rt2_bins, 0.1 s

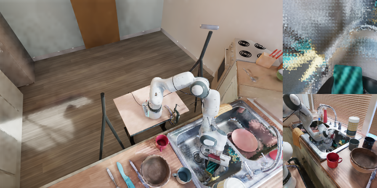R 620 158 -153, 41 -30 -86, -78 -61 -16, 51. Camera 650 -459 1124, -57 29 -77, 45 90 0

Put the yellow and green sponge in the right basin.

0 128 128 128 128 128 128 102
